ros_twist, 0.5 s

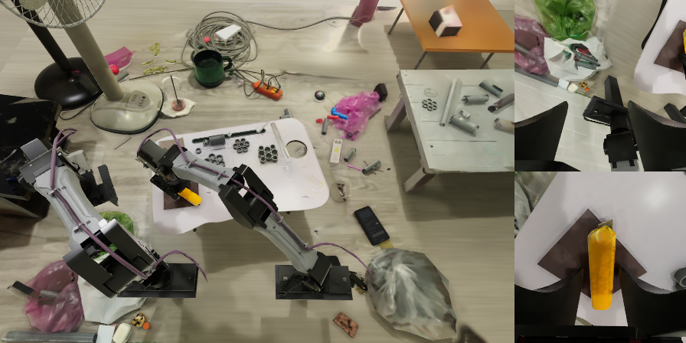R 283 205 19, 20 24 -95, 84 -54 4, 50. L 155 384 164, 21 11 -97, 46 -89 0, 86. Camera -141 -40 915, 49 -1 -87, 1 -100 2

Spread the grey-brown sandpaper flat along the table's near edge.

right_twist: {linear: {x: 0.012, y: -0.069, z: 0.170}, angular: {x: 0.10, y: -0.05, z: -0.14}}
right_gripper: {position: 0.050}
left_twist: {linear: {x: 0.000, y: 0.000, z: 0.000}, angular: {x: 0.00, y: 0.00, z: 0.00}}
left_gripper: {position: 0.087}
